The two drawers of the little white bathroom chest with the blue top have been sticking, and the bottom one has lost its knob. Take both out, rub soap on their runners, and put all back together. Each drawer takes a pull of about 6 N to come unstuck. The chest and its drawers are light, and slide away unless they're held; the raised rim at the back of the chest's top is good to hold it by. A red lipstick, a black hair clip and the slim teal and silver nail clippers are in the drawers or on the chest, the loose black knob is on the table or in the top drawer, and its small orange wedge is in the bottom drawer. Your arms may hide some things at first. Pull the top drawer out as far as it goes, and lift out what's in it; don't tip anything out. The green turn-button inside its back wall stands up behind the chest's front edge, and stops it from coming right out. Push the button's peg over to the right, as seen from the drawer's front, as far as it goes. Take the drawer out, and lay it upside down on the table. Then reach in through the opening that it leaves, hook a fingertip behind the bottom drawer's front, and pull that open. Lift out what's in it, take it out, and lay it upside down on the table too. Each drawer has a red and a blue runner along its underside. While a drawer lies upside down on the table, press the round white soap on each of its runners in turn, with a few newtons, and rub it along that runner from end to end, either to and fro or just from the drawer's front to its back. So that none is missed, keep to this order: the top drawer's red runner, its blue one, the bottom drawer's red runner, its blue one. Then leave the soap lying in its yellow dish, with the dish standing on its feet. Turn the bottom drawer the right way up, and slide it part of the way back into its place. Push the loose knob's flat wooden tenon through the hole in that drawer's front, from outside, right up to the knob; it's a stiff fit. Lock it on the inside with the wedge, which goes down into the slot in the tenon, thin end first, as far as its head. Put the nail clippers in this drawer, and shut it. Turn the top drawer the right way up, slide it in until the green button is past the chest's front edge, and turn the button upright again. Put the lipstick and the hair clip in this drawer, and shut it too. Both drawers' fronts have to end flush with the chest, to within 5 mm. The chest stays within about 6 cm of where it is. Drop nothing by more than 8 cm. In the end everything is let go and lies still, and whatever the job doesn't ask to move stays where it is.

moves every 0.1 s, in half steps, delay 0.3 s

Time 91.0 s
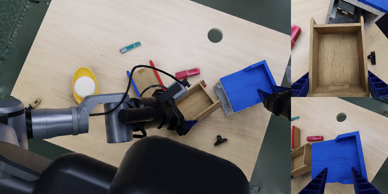C580 R582760301461575553592531524049e597701203 L535788290574565517551462423088e425713268

R449488480492512536512 L486474507479480475490
R449492482492512536509 L488470505477482475490
R451494484492514536511 L484474505477482477490
R451496486492514536507 L486476503477482477490
R449496488492512536509 L484476501475484477490
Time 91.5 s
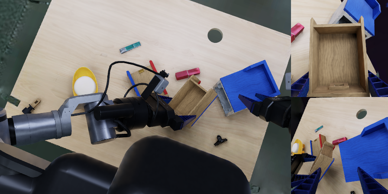C580 R568757296444563554579560511069e593705199 L532780292585550520551436442088e417711265

R448496490492512536506 L484476503475484477490
R448498490490512536509 L486476505475484479490
R448498490490514536506 L486472503473486477490
R448498492492514536509 L484474503473486477490
R448498492492514536506 L486474505475486479490
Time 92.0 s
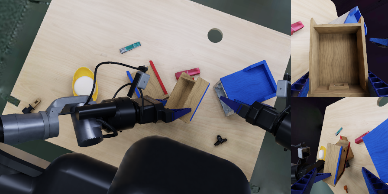C580 R554755294432546557555583498084e585710195 L529772292591535524541415468088e412708265

R448498492490512536509 L486472505473488479490
R450498492492512536506 L484474505473488479490
R470502493495508520500 L490486504486494489490
R474506495495506518505 L492486502486494489490
R470504499495508524505 L492480506483490485490
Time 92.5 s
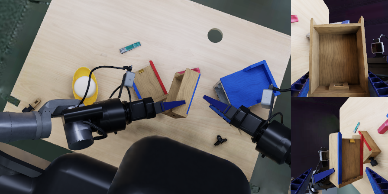C580 R541754292427527563525596487097e575714193 L525765293594522528524403497088e410705267

R470506497493508524500 L492482504485492487490
R484504495495504512500 L492492502490496494490
R490508500498504510500 L494494502492496494490
R490510504497504512500 L494490502490496492490
R490512504497504512500e506500506 L494492502490496494490
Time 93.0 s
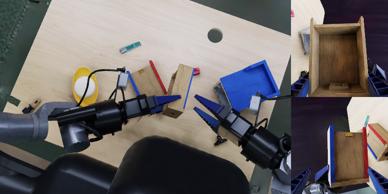C580 R535755292427518566508598482101e569717192 L524761294594516531514401510088e409705267

R492508506499504512500e510498506 L494492504492496494490
R490514502496502510500 L496490504492496494490
R492512504498502510500 L494492502492496494490
R494506504500502508500 L494494502494496496490
hold
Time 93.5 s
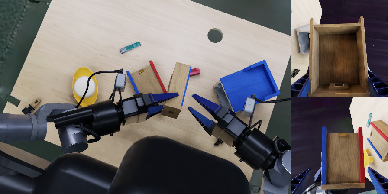C580 R533758293428513568498598480101e568717193 L523759294594513533508402518088e408704267

hold
R500496502
R500496502
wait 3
R500498504500498502500
R498496510500494504500
R479502525
R460506538
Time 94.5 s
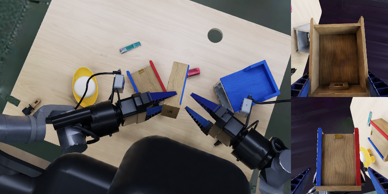C580 R532758294428510569494598480101e567718196 L522758294593512534505402520088e408704267

R454508536
R464506530e503500524
R477506517e511498513
R488508503
R496506500498500500460
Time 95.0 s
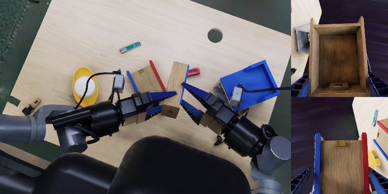C580 R524758303427509568493598480101e566718203 L522758294593512534505402520088e408704267

R498502500498500500460
R498500498500500500460
R498500498500500500460
R498500498500500500460
L500502498500500500516
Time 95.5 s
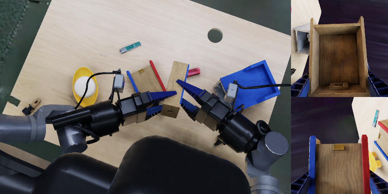C580 R523759303427510567494598479088e567718204 L522758295593512534505402520088e408704267

L500502498500500500516
L500500498500500500510
hold
hold
hold
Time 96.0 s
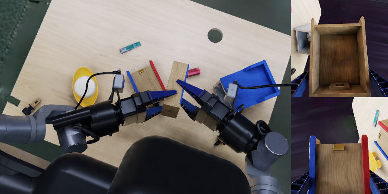C580 R522759303427509567494598479088e567718204 L522758294593512534505402520102e406703266

hold
L474496491
L447494481
L433496475
Re516496503 L435492473
R504512492497498486490e529492481 L444504489512508507500
R507528482494496468490 L454518506525514513500
R509526480496498464490 L455522518531516516493
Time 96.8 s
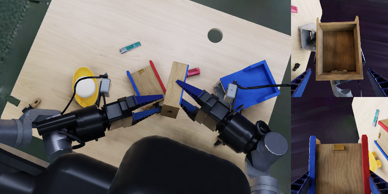C580 R523759303427509568493598479088e568718202 L510756290593512534505402520102e401699266

R507524480496498464490 L453524516531516516493
R507524480494496466490 L453522516531516516493
R507522480494496466490 L453522514531516516500
R509524480496498464490 L453522516531516516494
R505524480496496464490 L453524516531514516500
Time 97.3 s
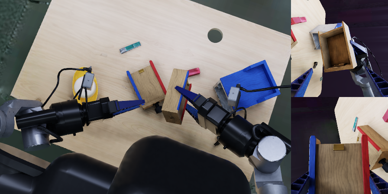C580 R525767299433536565524593473088e576714196 L498761292596516524519402492094e397693270

R505524480496496466490 L453522518533514516494
R507522482496496466490 L453522516531516518500
R509522482496498466490 L451522518531516518495
R507524480494498464490 L453522516531516516500
R505522482494498466490 L453522516531516516500
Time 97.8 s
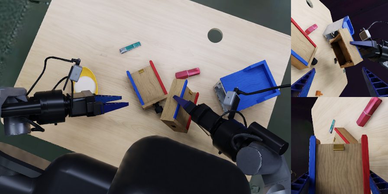C580 R529776293451562560557576468088e580712192 L485767296596525515529414457084e396688273

R507520484496498468490 L453522518531516516500
R509526480494498466490 L451522518531516516500
R507526480492498466490 L453520518531514516500
R505524482494498466490 L453520518531514516500
R507524482494498466490 L451522516531516516500
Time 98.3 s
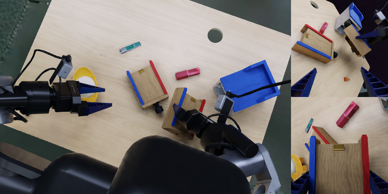C580 R532782288472578556577553465088e573714190 L474773298594534509531433433082e395685274

R507526478494498466490 L451522518531516516500
R509528480494498466490 L451520518531514516500
R507532476492500466490 L451520516529514515500
R509530478492500466490e479508523 L451522516529514517500
R505538480491498474490e493506528 L451522518531514518500
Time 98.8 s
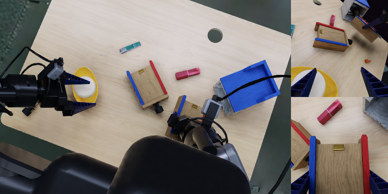C580 R535789284498586551591523465088e563718191 L462778302589544508527461412082e394683275

R506542490495496476490 L451522516531514516500
R504544494497500486490 L449522516531514516500
R500540498e511500519 L451522516529514515500
R506520502500500498516e519500515 L471512511516508509500
R506506502500498498516 L492504506
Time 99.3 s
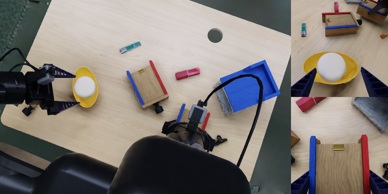C580 R536799279517587546593500464088e558719195 L450784306583554510517492402082e392682273

R506504498500498500513
hold
hold
hold
hold
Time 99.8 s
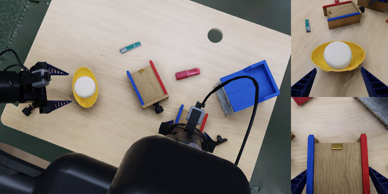C580 R537801279517587547594501465102e559719197 L446785307581557511514499401082e392682273

R500480496
R496466492
R494468490
R496474490
R498478492e516498505
R498484492e520498509
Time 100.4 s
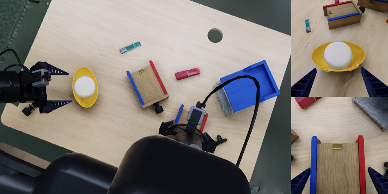C580 R536796279517587547594501465102e560719196 L446785307581557511514499401082e392683273

R500484498
R498486496
R498486496
R498486494
R500492496
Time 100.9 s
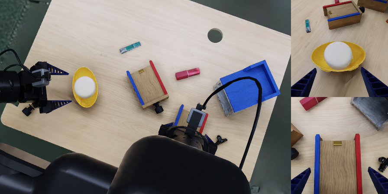C580 R536792277517587547594501465102e563719196 L446785307581557511514499401082e392683273

Re510498508
Re510498508
hold
hold
hold
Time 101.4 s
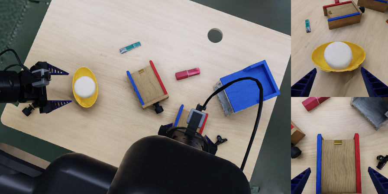C580 R535790276517587547594501465102e564718196 L446785307581557511514499401082e392683273

L514510503
L528518505500502502500
L534522506
L532524504
L534526502
L532526504
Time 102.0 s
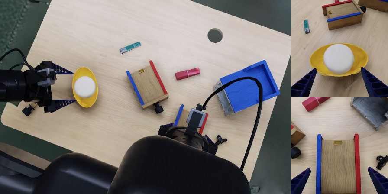C580 R535790276517587547594500465102e564718196 L451788308581557510513500401082e394685274

Re512498511 L522518503
Re513498513 L508510500
L500504500500500502460
L500502498500500500460
L500500498500500500460
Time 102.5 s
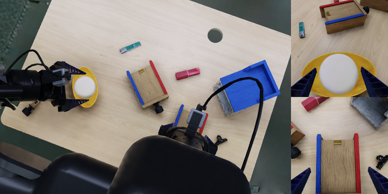C580 R536790276517587547594500465102e565718197 L458793309581557510513500401082e398690275

L498502498500500500460
L498502498500500500460
L498500498500500500460
R527490487502500498500 L498486498
R551480474 L498472498
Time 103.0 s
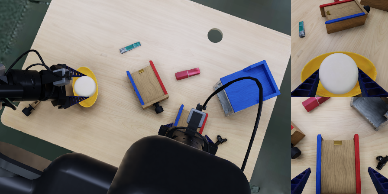C580 R536790276517587547594500465102e568717196 L458793309581557510513500401065e398689275

R559476471504500498500 L498464500
R535484486 L502478498
R537484484 L500478498
R551478478504500500500 L500468498
R563476473 L498464500
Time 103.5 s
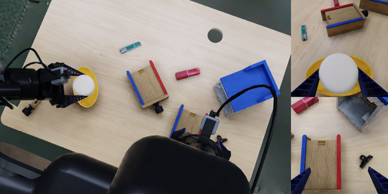C580 R545786271519586548594499465102e575714191 L458788309581558510512500401065e395684275

R535484484 L502478498
R537482486504500500500 L508492498492492500490
R549478476506500500500 L514496501484484497490
R564478469 L516496499482484497490
R535486484 L510498498490492500490
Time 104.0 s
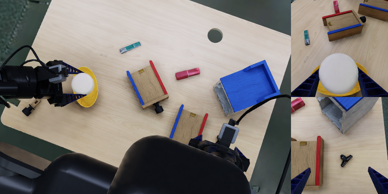C580 R559781265519584551594500466102e585706183 L459782309581558511517496402065e392680276

R537484486504500498500e517470471 L510498500490492498490
R549478476e526454461 L512500503484484497490
R564476469502500498500 L516498501482484497490
R539484486 L514498497488492497490
R512494497 L516498501486486497490
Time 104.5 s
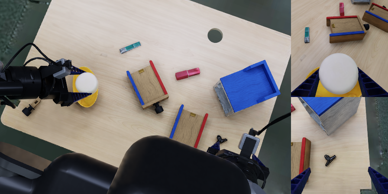C580 R570777260519583553594500466102e592698176 L461782310580558514528484405065e392679276

L522498501476478497490
L528496497472476495490
L528496501474476495490
L528498499472476495490
L530498499472476495490
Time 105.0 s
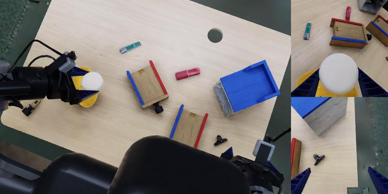C580 R575775258520582553594500466102e596691172 L467782311580558517542466416065e393679277

L528496499474476495490
L528496497474476495490
L530496497472476495490
L530496499472476495490
L528496499474476495490
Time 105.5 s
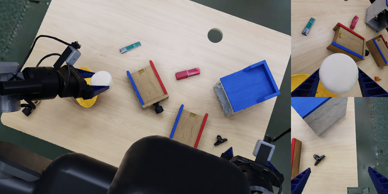C580 R575775258519582553594500466102e596691172 L473781311578559521558446439065e394679279

L528498497474476495490
L530496499474476493490
L530496501474476493490
L530496503474474493490
L530494501474474493490
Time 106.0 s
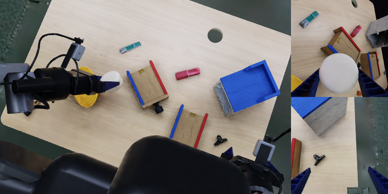C580 R575775258519582553594500466102e596691172 L480781312575561524566431470065e395681280

L528496499474474495490
L526496499474474495490
L528496499476472493490
L528498499476472493490
L526496497474472493490
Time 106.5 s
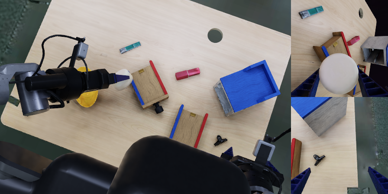C580 R575775258519582553594500466102e596691172 L487780313572564527565424504065e397685277

L526496501476472493490
L526496501476472493490
L526494501476472493490
L526494503478472493490
L526496501478470493490
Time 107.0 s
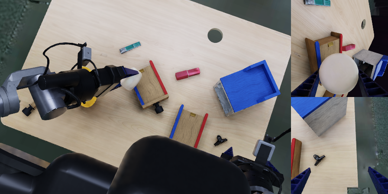C580 R575775258519582553594500466102e596691172 L494780314568566531555426537065e398694268

L526496501478470493490
L526494501476472493490
L524494501476472493490
L524496503478472493490
L526498501478472493490
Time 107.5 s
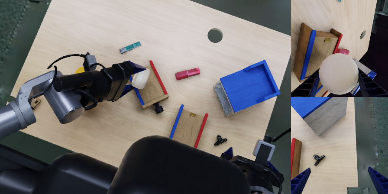C580 R575775258519582553594500466102e596691172 L501780315562570535535435568065e406706256

L524498503478472493490
L524498501478472493490
L522500501478472495490
L522502501476472495490
L520502503476472495490
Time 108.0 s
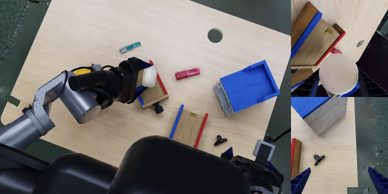C580 R575775258519582553594500466102e596691172 L506780315557574536513449585065e415713250

L516506505478474495490
L510510504482478497490
L506510502486482499490
L506510502488486499490
L504512502486486497490e505500514
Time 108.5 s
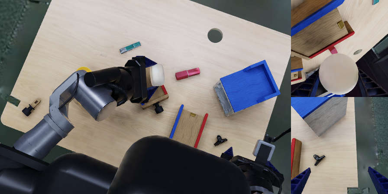C580 R575775258519582553594500466102e596691172 L511782316551579533489467594065e426718246

L502514502486484497490e501500518
L502512500490490500490
L502504498496496502490
hold
L502498500
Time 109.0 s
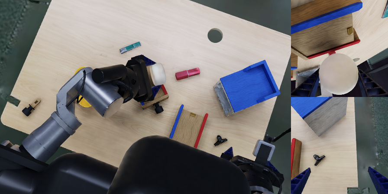C580 R575775258519582553594500466102e596691172 L511785316548582531476479595065e429719247

L504498500
hold
hold
hold
hold
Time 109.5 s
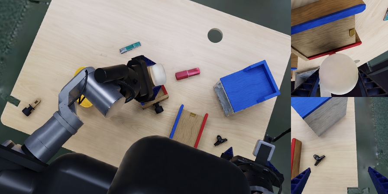C580 R575775258519582553594500466102e596691172 L512785316547583531475479595065e431719247

L504508494
L511516488
L513518479
L511516475e490498502
L514512469e486496501
L512508469
L514506465
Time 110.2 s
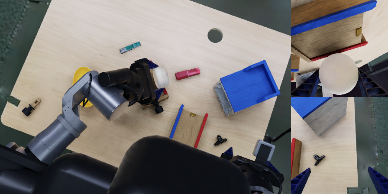C580 R575775258519582553594500466102e596691172 L514788313548582531474479594065e432720246

L512506467
L509506472e490498500
L505506476e486496507
L503506480
L503506478
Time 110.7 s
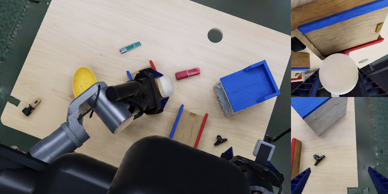C580 R575775258519582553594500466102e596691172 L518788307548582532474479594065e431720244

L503506478
L503506476e492498504
L503506480e488496509
L499506488
L496506492
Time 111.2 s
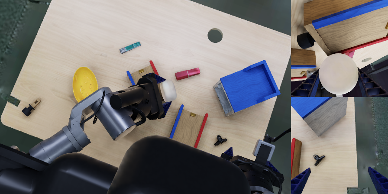C580 R575775258519582553594500466102e596691172 L520788304548582532474479594065e430719244

L494506494
L494506494
L494506494
L494506496
L494506496
L496506496
L496506496
L496506496
L496506496
L496506496
L496504496
L496504496
L496504496
L487504511
L481504527
L474504541
L472504549
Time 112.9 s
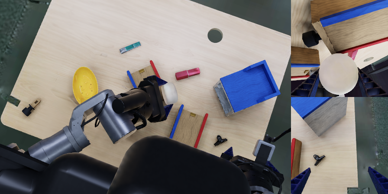C580 R575775258519582553594500466102e596691172 L520788303549582531475479595065e429719246

L472504549
L472504549
L472504547
L472504547
L472504549
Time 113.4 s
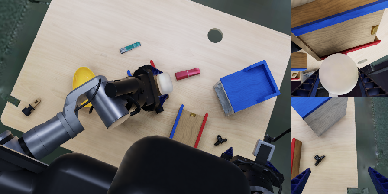C580 R575775258519582553594500466102e596691172 L515788314549582530476480595065e426717254

L470504549
L470504549
L472504547
L472504547
L470504547
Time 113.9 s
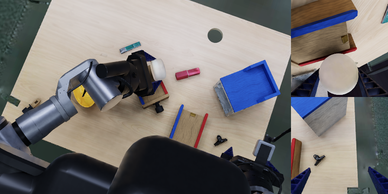C580 R575775258519582553594500466102e596691172 L511788323549582530476480595065e424715261

L465492512
L461482476
L468484448
L471490445
L472494451e473500443
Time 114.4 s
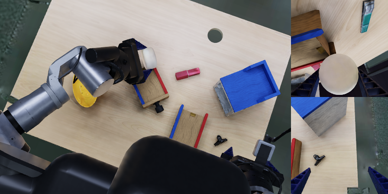C580 R575775258519582553594500466102e596691172 L502788325547583530476479595065e419712261

L474494451e477500441
L477494445
L482496455
L502498466
L518500465
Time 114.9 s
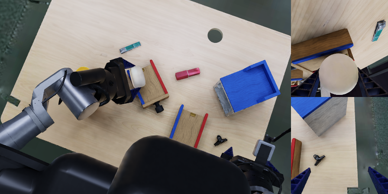C580 R575775258519582553594500466102e596691172 L495788312547583530476479595065e412712250

L528500459
L524502459
L520502459
L520504457
L520504455
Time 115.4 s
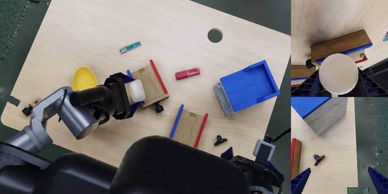C580 R575775258519582553594500466102e596691172 L497788303547582532475478594065e412712240

L518504453
L503504484
L487504515e500500508
L478504537e495500522
L474504547
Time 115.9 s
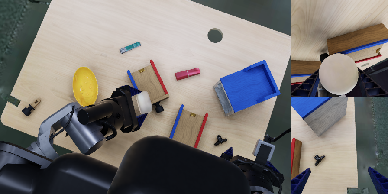C580 R575775258519582553594500466102e596691172 L501788295548582531475479594065e415713235

L472504549
L470504549
L472504549
L472504549
L470504547
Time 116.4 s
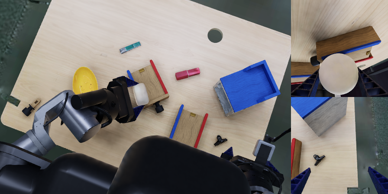C580 R575775258519582553594500466102e596691172 L497788304549582530475480595065e413713241

L470504547
L472504547
L472504547
L470504547
L470504549e501496524
